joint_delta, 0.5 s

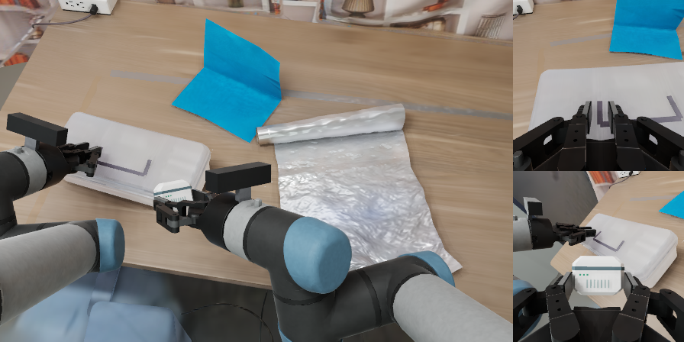R joints -156 -87 138 -192 -60 14, 345 190 229, 41 74 -54, 56 -67 -50, 57. L joints -168 -82 142 -194 -108 18, 464 410 137, 70 -16 -70, -22 -98 1, 20. Camera 45 25 873, 50 7 -86, 15 -99 0

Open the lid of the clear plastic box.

R500500500500500500460 L494512496491504496499
